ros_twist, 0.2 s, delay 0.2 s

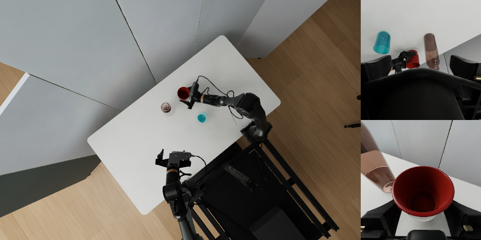R 474 -108 60, 76 48 -45, 53 -85 -1, 78. L 246 161 302, 45 -35 -83, 70 71 8, 99. Camera 294 74 1164, 6 -5 -100, -65 -76 0

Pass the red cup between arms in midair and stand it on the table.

right_twist: {linear: {x: 0.000, y: 0.004, z: -0.028}, angular: {x: 0.00, y: 0.00, z: 0.00}}
right_gripper: {position: 0.036}
left_twist: {linear: {x: 0.000, y: 0.000, z: 0.000}, angular: {x: 0.00, y: 0.00, z: 0.00}}
left_gripper: {position: 0.100}
